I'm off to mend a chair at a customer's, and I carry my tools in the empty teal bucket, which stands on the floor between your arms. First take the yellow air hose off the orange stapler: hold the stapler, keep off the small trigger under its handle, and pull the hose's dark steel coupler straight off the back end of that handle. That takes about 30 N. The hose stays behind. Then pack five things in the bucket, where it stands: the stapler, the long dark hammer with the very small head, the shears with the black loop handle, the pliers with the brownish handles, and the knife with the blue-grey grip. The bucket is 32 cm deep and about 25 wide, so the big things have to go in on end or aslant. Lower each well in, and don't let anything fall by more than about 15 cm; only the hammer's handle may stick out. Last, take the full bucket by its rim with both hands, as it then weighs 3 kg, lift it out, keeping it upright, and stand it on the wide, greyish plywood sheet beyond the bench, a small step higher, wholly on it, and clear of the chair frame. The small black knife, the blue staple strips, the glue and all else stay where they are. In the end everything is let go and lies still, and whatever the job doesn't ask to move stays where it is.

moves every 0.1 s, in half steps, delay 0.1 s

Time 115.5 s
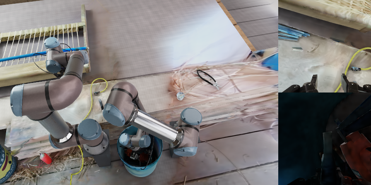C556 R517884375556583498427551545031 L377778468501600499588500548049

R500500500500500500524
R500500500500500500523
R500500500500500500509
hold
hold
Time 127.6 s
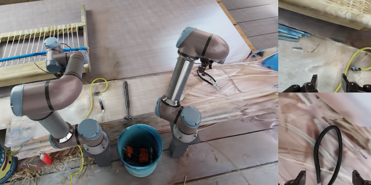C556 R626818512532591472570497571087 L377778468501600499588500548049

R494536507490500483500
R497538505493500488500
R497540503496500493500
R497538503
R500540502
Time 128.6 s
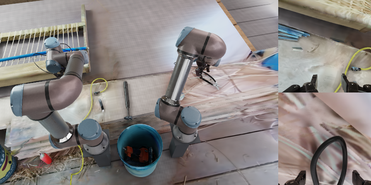C556 R626828513539586468570495571087 L377778468501600499588500548049

R498510500500500500460
R498506500
R498506500500500500460
R498504500500500500460
R498504500500500500460
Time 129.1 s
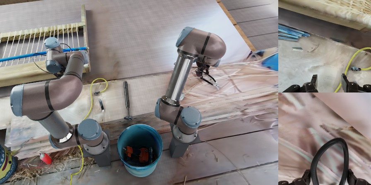C556 R626829513539586468570495571071 L377778468501600499588500548049

R498504500500500500460
R498504500
R498504500
R498504500
R498504500
R498492500
R498480500
R498468500
R500462500
R498456500500490500490
R499454498500480500490
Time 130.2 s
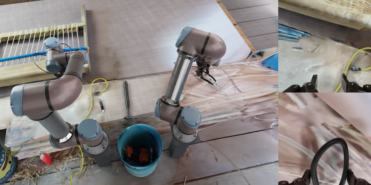C556 R626827512539586468570495571071 L377778468501600499588500548049

R497452495500470500490
R497460495500472500490
R498460493500468500490
R496458493500466500490
R496456493500462500490
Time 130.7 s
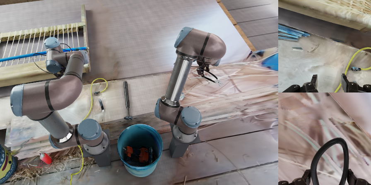C556 R625820512543587474559495580071 L377778468501600499588500548049

R497462495500468498490
R498460493500466498490
R496458493500466498490
R496456493500462498490
R496462493500468500490
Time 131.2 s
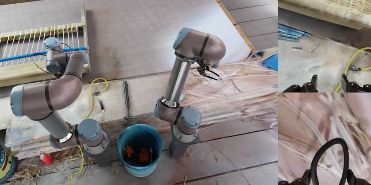C556 R625815510547586481545495589071 L377778468501600499588500548049

R496460493500466500490
R496458493500466500490
R498456493500462500490
R498462493500468500490
R499472496500476500490
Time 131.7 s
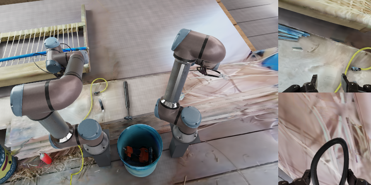C556 R624809509549586490528495596071 L377778468501600499588500548049

R500482498500486500490
R500490498500492498490
R500494500
hold
hold
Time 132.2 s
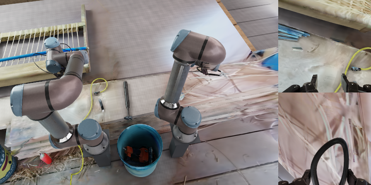C556 R624806509550586494520495598071 L377778468501600499588500548049

hold
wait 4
R493500502
R469498507503500503490
R431496513507496506490
R381494519511494507490
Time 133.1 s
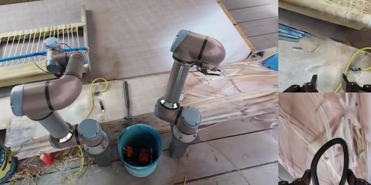C556 R623806509550586495520495598071 L377778468501600499588500548049

R328492520514490510490
R277490515517488513490
R231488503520484518490
R282490497517488515490
R254490478516486519490
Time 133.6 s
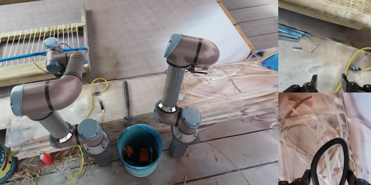C556 R592804512545589505514487598071 L377778468501600499588500548049

R228490450517484523490
R279492453511488519490
R245492424513486522490
R221492389512484526490
R275494403509488521490
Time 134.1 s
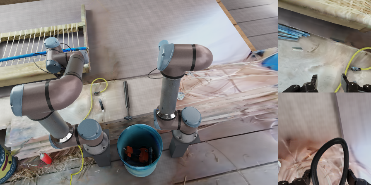C556 R559802506536592514509481598071 L377778468501600499588500548049

R252494364508486527490
R321496392503490519490
R295496348502488523490
R280496303499486527490
R323498330498488522490
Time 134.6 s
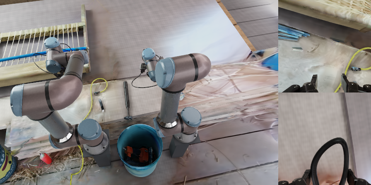C556 R525801488523595520505478597071 L377778468501600499588500548049

R315498287495486526490
R371500337495490519490
R365500294493488521490
R371502254490486524490
R400502295491488518490
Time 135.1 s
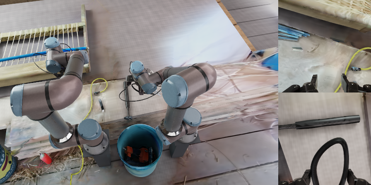C556 R499801460510597520501480598071 L377778468501600499588500548049

R411504260489488520490
R431506240485488519490
R451506291486490515490
R468506273484490514490
R486508267482490512490
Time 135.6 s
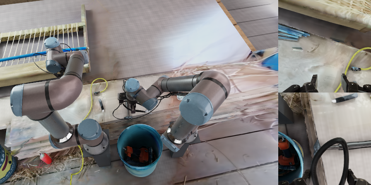C556 R485801422498599514496486599071 L377778468501600499588500548049

R503508257481488511490
R521510260479488509490
R534510280480490507490
R541508310483492504490
R541508349485494502490
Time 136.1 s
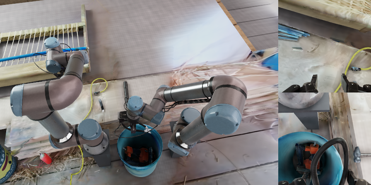C556 R485802390492600505491495599071 L377778468501600499588500548049

R534506393489496501490
R524504432494496500490
R516504461
R509502480
R504502491
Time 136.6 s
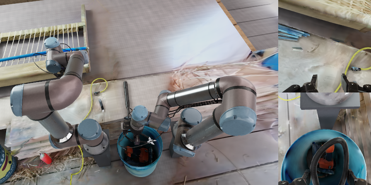C556 R490803374491600500489499599071 L377778468501600499588500548049

R503502495
hold
hold
hold
hold
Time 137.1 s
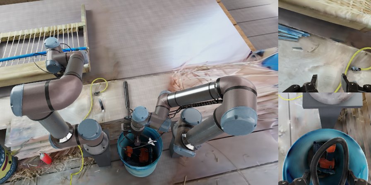C556 R490803374492600499488500599071 L377778468501600499588500548049

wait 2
R500512502
R500524502
R498534501
R498542501
R498546501
R500548500
R500548500
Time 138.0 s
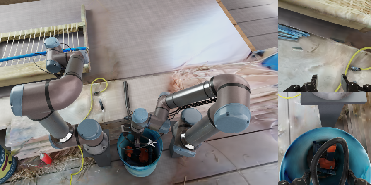C556 R490808374492600499488500599071 L377778468501600499588500548049

R500548500
R500538500
R500538500
R500540500
R500542500
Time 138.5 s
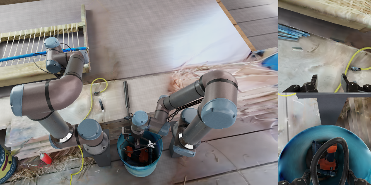C556 R490815374492600499488500599071 L377778468501600499588500548049

R498546500
R498548500
R498548500
R500548500
R500548500
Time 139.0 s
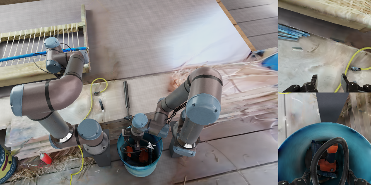C556 R490822374492600499488500599071 L377778468501600499588500548049

R500538502
R500538502
R500540502
R500542502
R500546502
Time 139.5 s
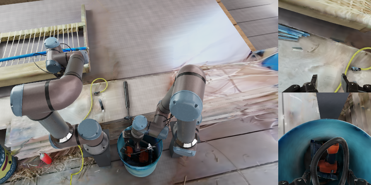C556 R490829374492600499488500599071 L377778468501600499588500548049

R498548500
R498548500
R498550500
R500550500
R500538500
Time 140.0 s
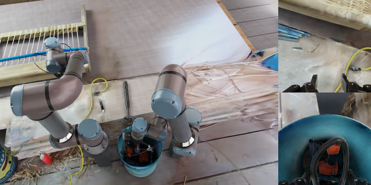C556 R490835374492600499488500599071 L377778468501600499588500548049

R500538500
R500540500
R500542500
R498546500
R498548501
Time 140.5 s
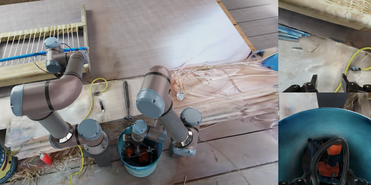C556 R490842373492600499488500599071 L377778468501600499588500548049

R498548501
R498550501
R498550501
R498538501
R498538501
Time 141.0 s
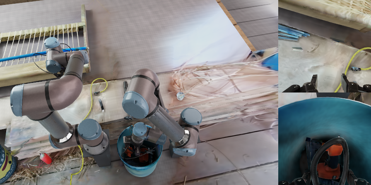C556 R490849373492600499488500599071 L377778468501600499588500548049

R498540501
R498544501
R498546501
R498548500
R498548500
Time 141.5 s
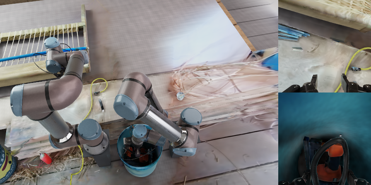C556 R490856373492600499488500599071 L377778468501600499588500548049

R498550500
R498548500
R498540501
R498538501
R498534501
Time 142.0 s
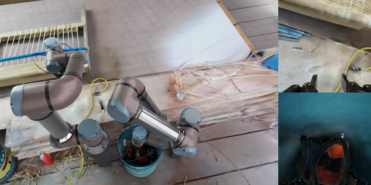C556 R490863373492600499488500599071 L377778468501600499588500548049

R500534502
R500532502
R500532502
R498528501
R498526501
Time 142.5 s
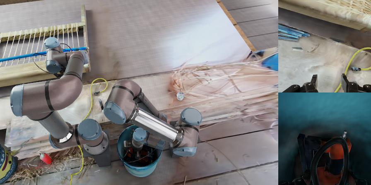C556 R490868373492600499488500599071 L377778468501600499588500548049

R498524501
R498522501
R498520501
R498518501
R498516501
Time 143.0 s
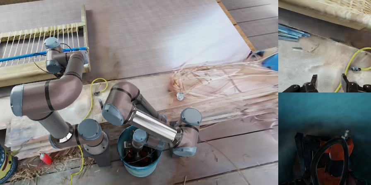C556 R490871373492600499488500599071 L377778468501600499588500548049

R498514501
R498512501
R498512501
R498510501
R498510501
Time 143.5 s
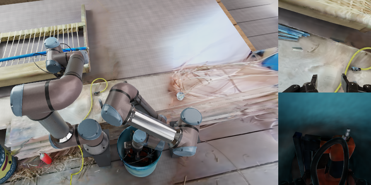C556 R490873373492600499488500599071 L377778468501600499588500548049

R498510501
R498508500
R498508500
R498508500
R498508501
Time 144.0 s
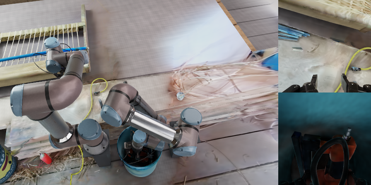C556 R490874373492600499488500599071 L377778468501600499588500548049

R498510501
R498510501
R500510502
R500506502
R500504502
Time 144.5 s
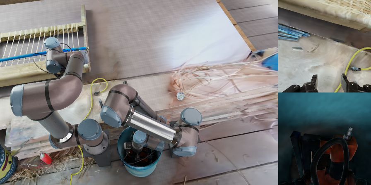C556 R490876373492600499488500599071 L377778468501600499588500548049

hold
hold
hold
hold
R498500500500500500517
R498500500500500500517
